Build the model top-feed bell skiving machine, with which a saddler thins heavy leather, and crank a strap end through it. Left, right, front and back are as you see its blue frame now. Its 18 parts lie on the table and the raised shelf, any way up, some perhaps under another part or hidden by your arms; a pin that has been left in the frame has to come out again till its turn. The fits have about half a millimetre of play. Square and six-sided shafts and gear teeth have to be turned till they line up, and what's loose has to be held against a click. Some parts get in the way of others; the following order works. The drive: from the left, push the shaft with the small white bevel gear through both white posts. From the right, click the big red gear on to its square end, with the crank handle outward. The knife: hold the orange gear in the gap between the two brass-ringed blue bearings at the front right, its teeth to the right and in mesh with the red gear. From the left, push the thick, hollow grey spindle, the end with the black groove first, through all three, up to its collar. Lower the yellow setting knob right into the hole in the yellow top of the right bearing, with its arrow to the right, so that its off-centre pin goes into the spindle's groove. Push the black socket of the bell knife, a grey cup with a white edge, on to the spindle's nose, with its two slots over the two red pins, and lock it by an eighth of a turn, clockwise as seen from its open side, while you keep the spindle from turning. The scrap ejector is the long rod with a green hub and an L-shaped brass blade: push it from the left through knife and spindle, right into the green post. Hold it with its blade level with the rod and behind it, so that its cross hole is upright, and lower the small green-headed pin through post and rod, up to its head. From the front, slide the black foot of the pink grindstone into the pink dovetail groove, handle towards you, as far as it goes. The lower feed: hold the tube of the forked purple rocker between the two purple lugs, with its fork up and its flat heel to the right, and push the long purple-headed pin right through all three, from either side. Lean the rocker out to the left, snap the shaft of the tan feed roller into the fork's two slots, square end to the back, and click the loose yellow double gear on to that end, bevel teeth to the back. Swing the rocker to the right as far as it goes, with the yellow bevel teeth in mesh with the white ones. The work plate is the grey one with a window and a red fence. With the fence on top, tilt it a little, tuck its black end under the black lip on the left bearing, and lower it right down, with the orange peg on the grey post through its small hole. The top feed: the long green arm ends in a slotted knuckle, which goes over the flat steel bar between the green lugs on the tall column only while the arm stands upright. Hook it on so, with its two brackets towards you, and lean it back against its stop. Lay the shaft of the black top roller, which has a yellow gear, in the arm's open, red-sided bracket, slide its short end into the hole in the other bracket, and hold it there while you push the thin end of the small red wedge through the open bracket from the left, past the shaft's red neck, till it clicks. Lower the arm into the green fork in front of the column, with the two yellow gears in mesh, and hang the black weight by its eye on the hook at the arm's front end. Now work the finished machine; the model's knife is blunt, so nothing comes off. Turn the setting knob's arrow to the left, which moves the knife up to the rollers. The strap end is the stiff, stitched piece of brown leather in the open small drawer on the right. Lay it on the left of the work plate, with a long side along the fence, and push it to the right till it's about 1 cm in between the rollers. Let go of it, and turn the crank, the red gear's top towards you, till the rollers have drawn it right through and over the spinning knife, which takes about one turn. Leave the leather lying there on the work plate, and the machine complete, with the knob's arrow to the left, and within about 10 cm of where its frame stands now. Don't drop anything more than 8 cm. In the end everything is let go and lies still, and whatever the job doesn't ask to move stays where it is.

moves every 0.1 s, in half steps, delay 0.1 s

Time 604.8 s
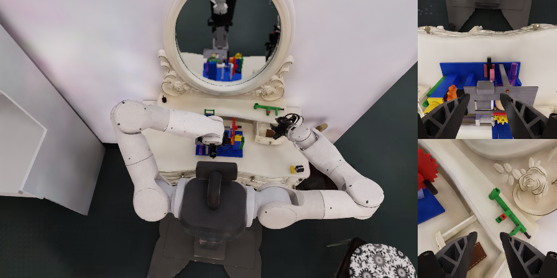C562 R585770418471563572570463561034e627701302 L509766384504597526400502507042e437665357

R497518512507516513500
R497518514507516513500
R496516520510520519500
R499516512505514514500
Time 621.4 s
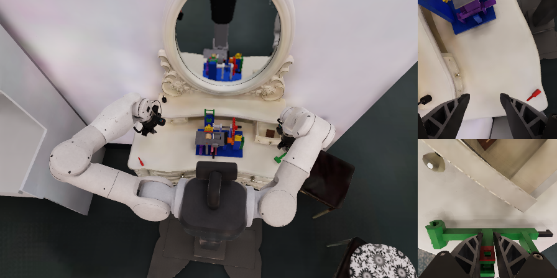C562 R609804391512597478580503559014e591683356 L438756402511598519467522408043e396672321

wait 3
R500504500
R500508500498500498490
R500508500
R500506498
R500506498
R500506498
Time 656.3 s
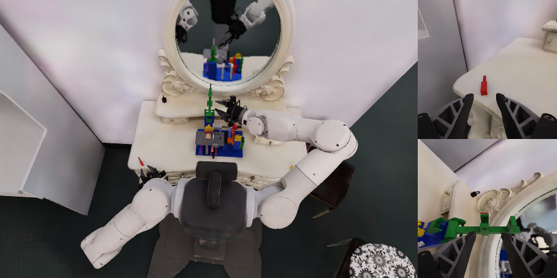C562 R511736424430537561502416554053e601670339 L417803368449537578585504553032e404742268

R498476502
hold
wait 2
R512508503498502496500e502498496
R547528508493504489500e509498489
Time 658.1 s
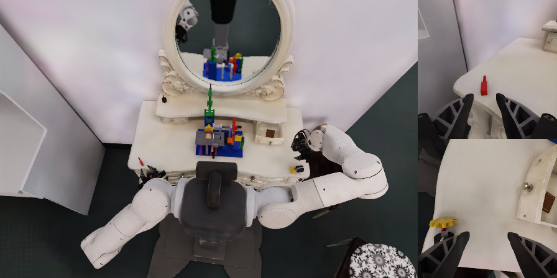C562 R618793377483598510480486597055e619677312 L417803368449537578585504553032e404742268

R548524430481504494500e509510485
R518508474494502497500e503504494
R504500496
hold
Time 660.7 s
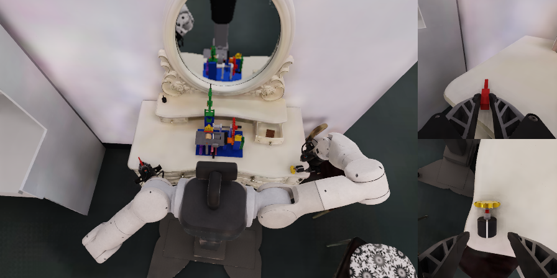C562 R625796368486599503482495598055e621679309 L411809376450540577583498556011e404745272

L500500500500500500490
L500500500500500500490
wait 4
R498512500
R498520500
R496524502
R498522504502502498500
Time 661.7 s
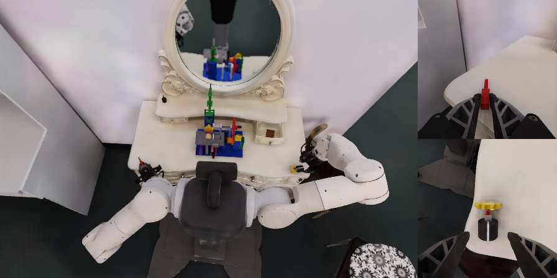C562 R624799368486599502482495598055e621680310 L411809376450540577583498556011e404745272

R498520502
R496518500
R496514502500500498500
R498512502
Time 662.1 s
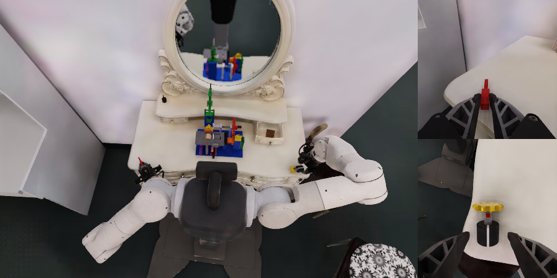C562 R624802368487599503482495598055e622683310 L411809376450540577583498556011e404745272

R498512502
R498514502
R500512502
R500510502
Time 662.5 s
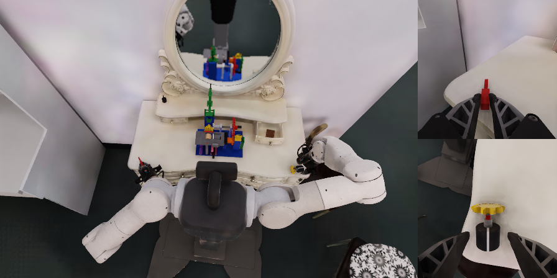C562 R623804368487599503482495598055e622684311 L411809376450540577583498556011e404745272

R500510502
R500506504
R500506502
R500508502
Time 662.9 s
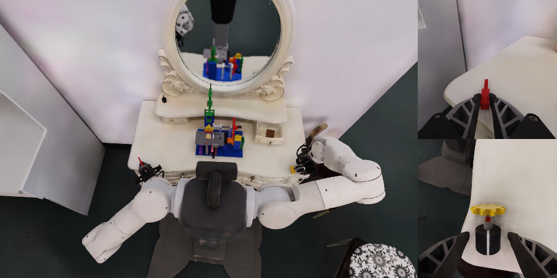C562 R623806368487599503482495598055e623686311 L411809376450540577583498556011e404745272

R500512502
R500510504
R500510502
R500510502
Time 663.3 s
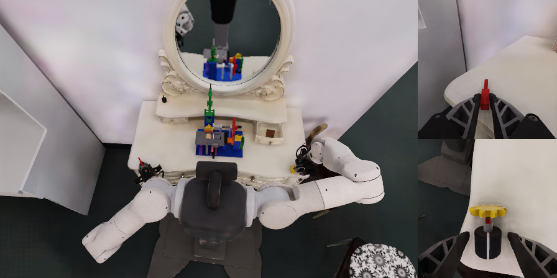C562 R623808368487599503482495598055e623687312 L411809376450540577583498556011e404745272

R500510502
R500504502
R502502502
R502500502502500498460
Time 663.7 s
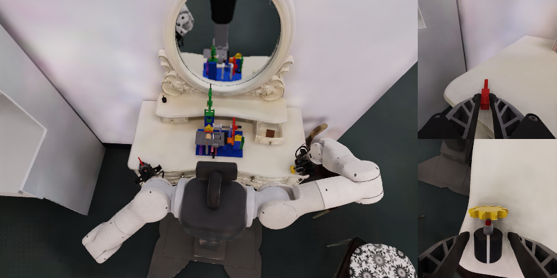C562 R623809368487599503482495598055e623688312 L411809376450540577583498556011e404745272

R502500502502500500460
R500500502500500500460
R500500502500500500466
R500500502500502500466
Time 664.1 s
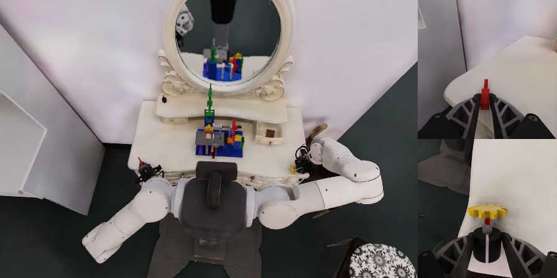C562 R623809368488599503481495598035e623688312 L411809376450540577583498556011e404745272

R502500502500502500466
hold
hold
hold
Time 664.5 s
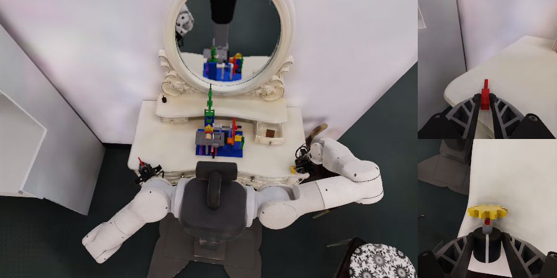C562 R623809369488599503482495598035e623688312 L411809376450540577583498556011e403744272

hold
L500476500
L500454500
L502444502
L504444500
L504466500
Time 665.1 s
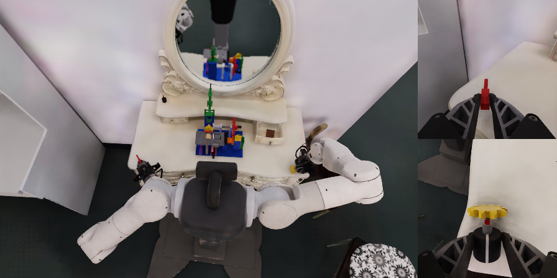C562 R623809369488599503482495598035e623688312 L410799376449540576583498556011e401740271

L504490500
hold
hold
L498498500e498496500
L491494507502504504490e494490502
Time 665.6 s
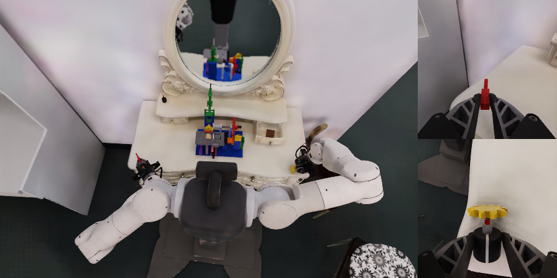C562 R623809369488599503482495598035e623688312 L410797376449540576583498556011e400738272

L480484520507508509490e488484505
L466476529507512513490e485478507
L461464541509516517490e481470510
L458456550512520523490e477466516
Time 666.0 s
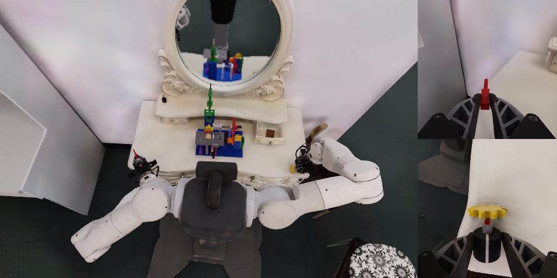C562 R623809369488599503482495598035e623688312 L405792382453531583588502548011e397734273

L459446560514526527490e474460522
L465438567514530529490e472454526
L476428574517536531490e473452532
L491422581517542531490e473452538
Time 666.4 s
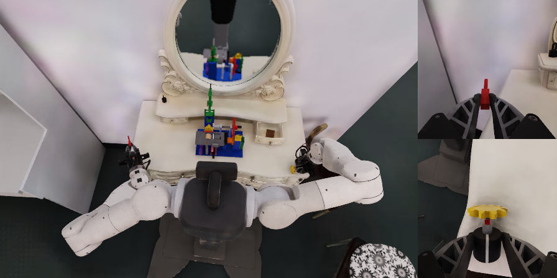C562 R623809369488599503482495598035e623688312 L399779396469513594594516529011e391725279

L509420586515546533490e474452546
L529416588515550535490e476454554
L551418586513554535490e479458560
L571424582513556535490e483462566
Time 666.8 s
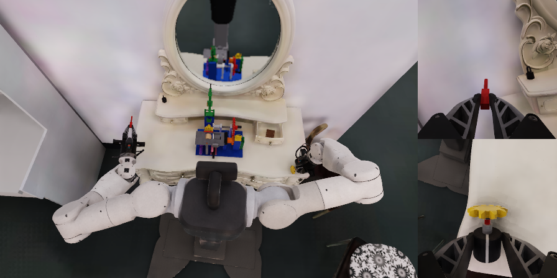C562 R623809369488599503482495598035e623688312 L404764412499500600594535500011e387717288

L592430575513558533490e488470571
L606438564513560531490e492476573
L615446551511560531490e496482575
L620458538510558529490e502490576
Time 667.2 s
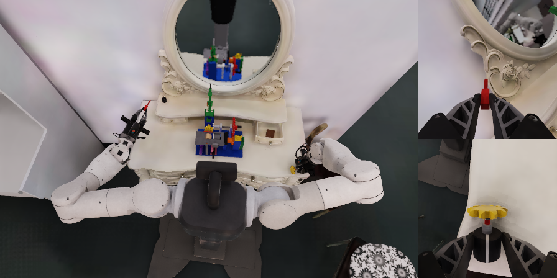C562 R623809369488599503482495598035e623688312 L428748428548497588572559463011e385711304

L621466528512558527490e506500576
L616476517510556525490e510508573
L607478509512550521490e514514569
L598484500512546519490e517522563
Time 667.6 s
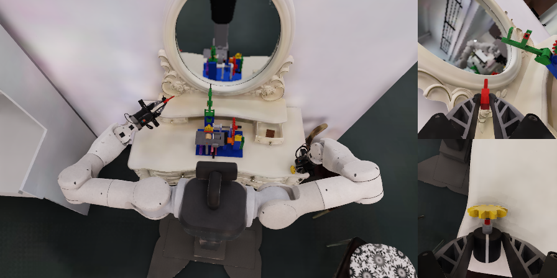C562 R623809369488599503482495598035e623688312 L453742432579502561541573445011e387712319

L586492495511542517490e519530559
L572496494511538515490e520532552
L560502493509532513490e522534546
L548502494509528509490e523536540
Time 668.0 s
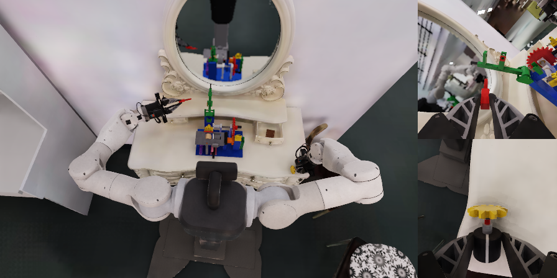C562 R623809369488599503482495598035e623688312 L470741430593509537515581443011e391718330

L538506495509524507490e523536534
L528510496509518507490e520534526
L520510496506514505490e518532521
L514510497504512504490e517528517
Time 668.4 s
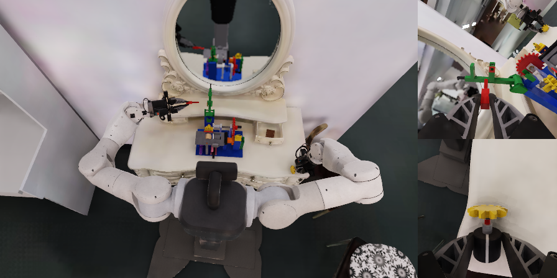C562 R623809369488599503482495598035e623688312 L477742428597512523502584447011e395724336

L510510499504508502490e515522513
L506508500504506502490e511516507
L504506500e506510505
L500502500e502504502
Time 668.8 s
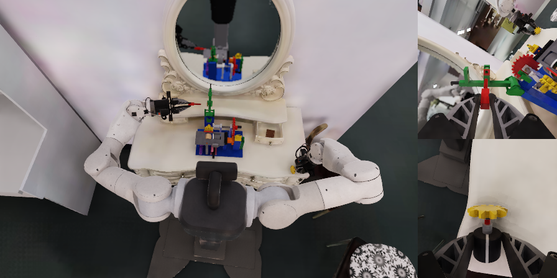C562 R623809369488599503482495598035e623688312 L478744428597513519499586448011e397728338

hold
hold
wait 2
R500478500
R500454500
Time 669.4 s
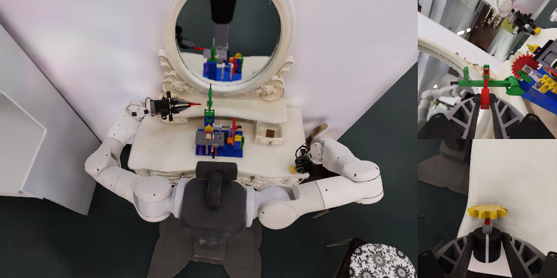C562 R623808368487599503483495598035e623686312 L478744428597513519499586449011e397728338

R496442504502496498490
R492444505504496498490
R469442513510490499490
R452440524516484499490
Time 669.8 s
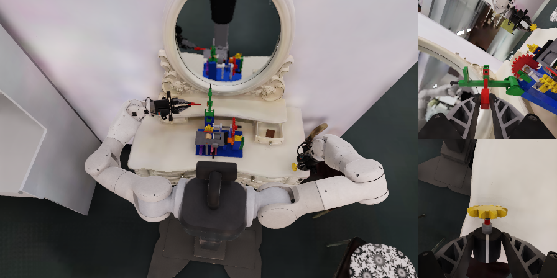C562 R620797370488599506480492598035e620678309 L478744428597513519499586449011e397728338

R440440529518482499490
R438442529518482499490
R461466515510488499490
R488488503504494498490
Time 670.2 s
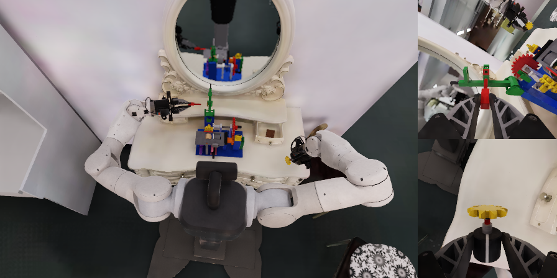C562 R610787375487598515470482594035e618672306 L478744428597513519499586449011e397728338

hold
hold
hold
hold
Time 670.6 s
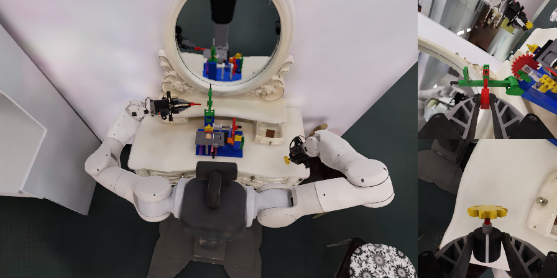C562 R609786375488598516468481593035e617670306 L478744428597513519499586449011e397728338

R505492516504498496490e496496504
R511474557517490485490e489486515
R507444614536476473490e478472528
R481412664553462463490e465462543
R430384696565446461490e455458558
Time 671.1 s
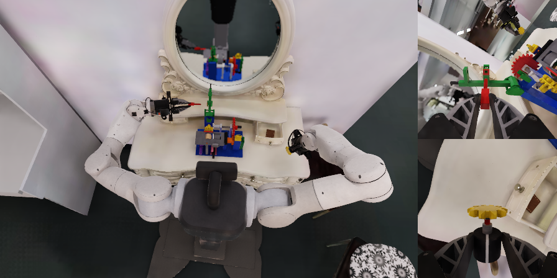C562 R611775396502592538450467580035e612666311 L478744428597513519499586449011e397728338

R356364705571428464490e445460569
R274356685572412472490e438466577
R202364637571400482490e432474580
R302428560538438493490e458488550
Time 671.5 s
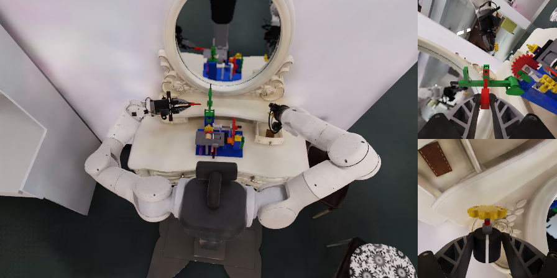C562 R570745435482560578412455514035e602659324 L478744428597513519499586449011e397728338

R288444513532438497490e460494547
R224428487544416500490e449496558
R295452477528440502490e461498541
R335472451518450504490e469502535
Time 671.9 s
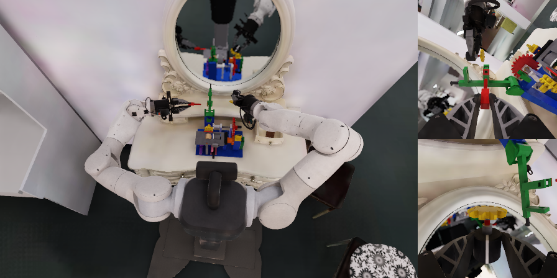C562 R530734435450543575415458467035e593658333 L478744428597513519499586449011e397728338

R328464436521444506490e467504535
R359472439515454507490e472504528
R448492474506482503490e489504513
R490500495
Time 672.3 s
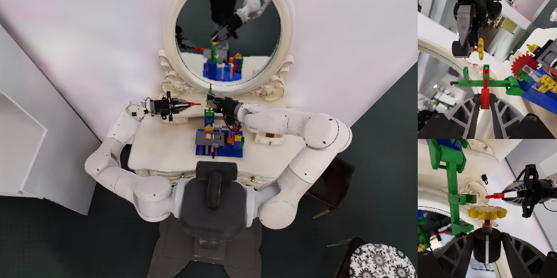C562 R503728425427533560432461439035e588658339 L478744428597513519499586449011e397728338

hold
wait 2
R500508500
R500512500
R500514500
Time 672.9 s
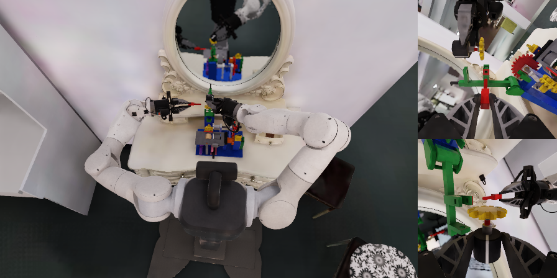C562 R502729424426532560432461438035e588658340 L478744428597513519499586449011e397728338

R500514500
R500512502
R502512502
R502510500
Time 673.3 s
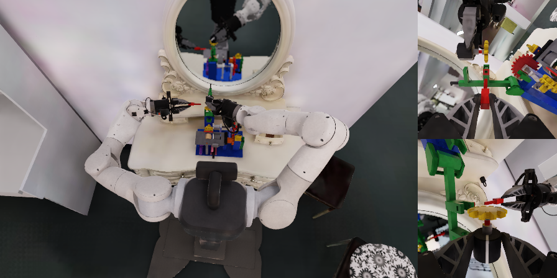C562 R502732425426532560432461438035e587659341 L478744428597513519499586449011e397728338

R500510500
R500510500
R500512500
R502510502
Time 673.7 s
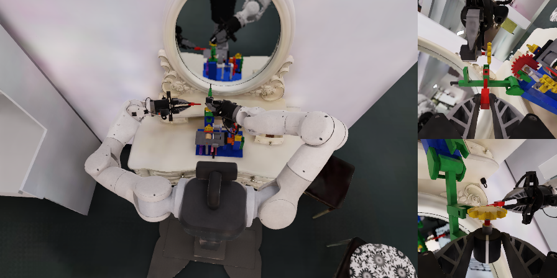C562 R502733424426532560432461438035e587660342 L478744428597513519499586449011e397728338

R502510500
R500510500
R500512500
R500510500
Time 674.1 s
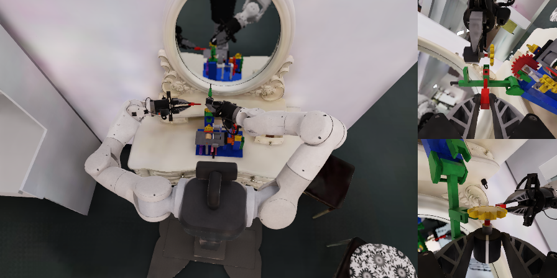C562 R502735424426532560432461438035e587661343 L478744428597513519499586449011e397728338

R502504502
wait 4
R500504502
R500506506498498500490
R499508506
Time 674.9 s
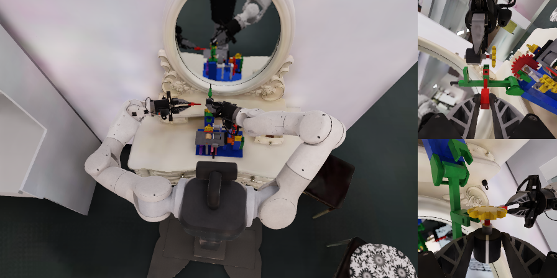C562 R502736425426532559433461438035e587661344 L478744428597513519499586449011e397728338

R500506506
R498506504498498500490
R498504504
R499506506498496502490
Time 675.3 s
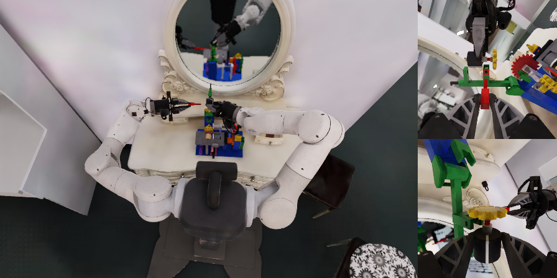C562 R502737426426533558433460437035e587663345 L478744428597513519499586449011e397728338

R498504504
hold
hold
hold
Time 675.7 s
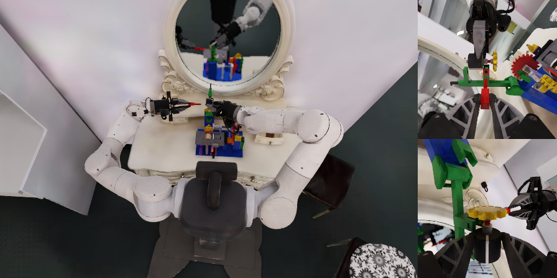C562 R502738427424533557435459436035e587663346 L478744428597513519499586449011e397728338

hold
hold
R500498500500502500490
R500500500
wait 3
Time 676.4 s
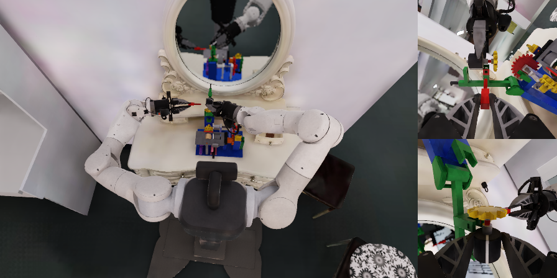C562 R502738427425533557434459437035e587664346 L478744428597513519499586449011e397728338

R498500502
R498500504
R499502506
R499502506
R498504504
R498504504
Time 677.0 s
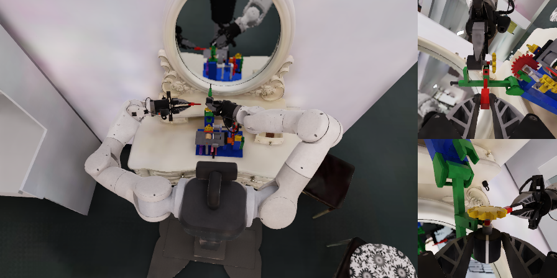C562 R502738428425532558434459437035e586664346 L478744428597513519499586449011e397728338

R498506504
R498504504
R498504504
R498504504
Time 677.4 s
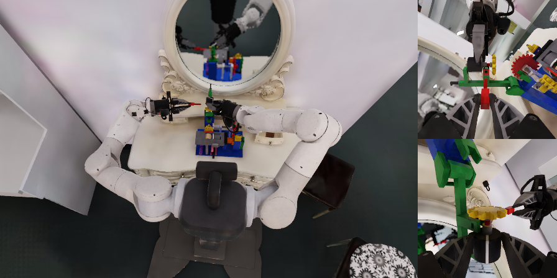C562 R502739429425532558434459437035e586665347 L478744428597513519499586449011e397728338

R498506504
R500506504
R498506504
R499506506
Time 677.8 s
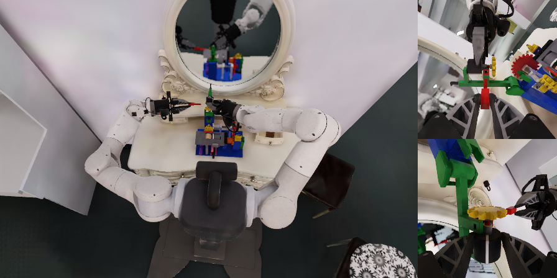C562 R502739430425532557434459437035e586665348 L478744428597513519499586449011e397728338

R500506506
R500500500
hold
hold
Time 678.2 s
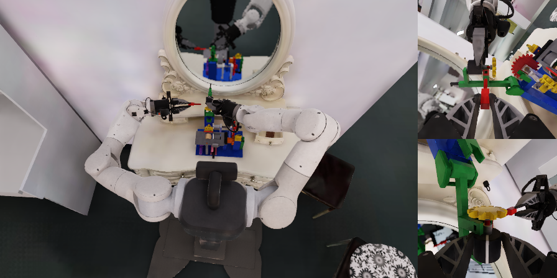C562 R502740430425532557434459437035e586665348 L478744428597513519499586449011e397728338

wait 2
R502500500
R502502498
R502502500
R502504502
R502504504
R502504506
R502504506
